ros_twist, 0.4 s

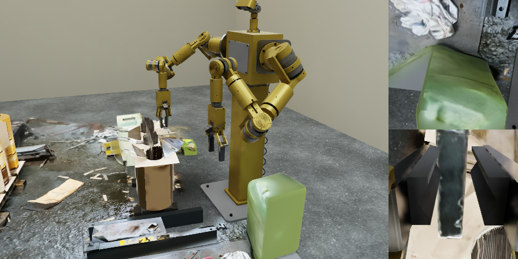R 379 -304 446, 0 -1 -100, 100 8 0, 21. L 359 476 558, -2 1 -100, 1 -100 -1, 91. Camera 896 1678 1161, -32 -88 -34, -94 34 0

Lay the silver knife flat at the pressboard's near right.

right_twist: {linear: {x: -0.045, y: -0.256, z: -0.013}, angular: {x: -0.12, y: 0.00, z: -0.45}}
right_gripper: {position: 0.000}
left_twist: {linear: {x: 0.000, y: 0.000, z: 0.000}, angular: {x: 0.00, y: 0.00, z: 0.00}}
left_gripper: {position: 0.091}
